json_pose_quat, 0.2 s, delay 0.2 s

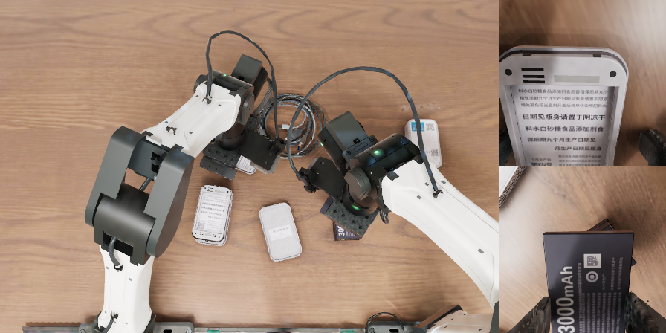R 216 -122 90, -2 -1 -100, 83 -56 -1, 47. L 355 88 15, -1 2 -100, -91 42 2, 75. Camera 26 38 890, 33 2 -95, 0 -100 -2
{"right": {"position": [0.216, -0.122, 0.090], "rotation": [0.000, -0.883, -0.469, 0.009], "gripper": 0.047}, "left": {"position": [0.355, 0.088, 0.015], "rotation": [0.000, -0.541, 0.841, 0.009], "gripper": 0.075}}

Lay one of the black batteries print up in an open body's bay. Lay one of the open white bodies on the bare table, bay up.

{"right": {"gripper": 0.040}, "left": {"position": [0.366, 0.082, 0.049], "rotation": [0.026, -0.540, 0.840, -0.035], "gripper": 0.076}}
